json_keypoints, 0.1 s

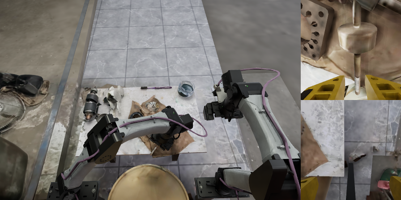R 248 -307 182, 23 0 -97, 4 -100 1, 81. L 187 -52 44, 7 21 -98, -58 -79 -21, 22. Camera -122 -24 846, 57 0 -82, -3 -100 -2
{"right": {"points": [220.0, -307.4, 299.1, 245.4, -257.2, 181.7, 249.8, -357.6, 182.9]}, "left": {"points": [178.7, -77.7, 161.4, 175.0, -69.1, 39.9, 199.6, -35.9, 48.9]}}

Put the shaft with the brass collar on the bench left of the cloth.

{"right": {"points": [220.0, -307.4, 299.1, 245.4, -257.1, 181.7, 249.8, -357.7, 182.9]}, "left": {"points": [183.1, -78.5, 154.2, 183.5, -77.2, 32.4, 207.5, -44.3, 39.9]}}
